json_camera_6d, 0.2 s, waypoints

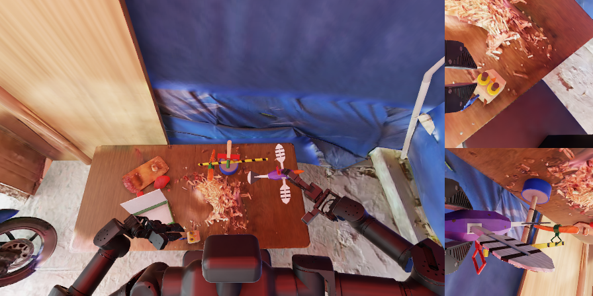R 291 116 1054, -64 -51 58, -39 -44 -81, 44. L -200 397 1081, 57 30 77, -47 88 0, 20. Camera 1268, -1 -44 -90
{"right": {"position": [0.291, 0.116, 1.054], "rotation": [-0.668, 0.739, -0.085, -0.388, -0.443, -0.808], "gripper": 0.044}, "left": {"position": [-0.200, 0.397, 1.081], "rotation": [0.678, 0.362, -0.639, -0.468, 0.884, 0.004], "gripper": 0.020}}

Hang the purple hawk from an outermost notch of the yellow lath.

{"right": {"position": [0.302, 0.098, 1.061], "rotation": [-0.683, 0.729, -0.051, -0.374, -0.409, -0.833], "gripper": 0.000}, "left": {"position": [-0.204, 0.402, 1.087], "rotation": [0.763, 0.272, -0.586, -0.404, 0.909, -0.104], "gripper": 0.020}}
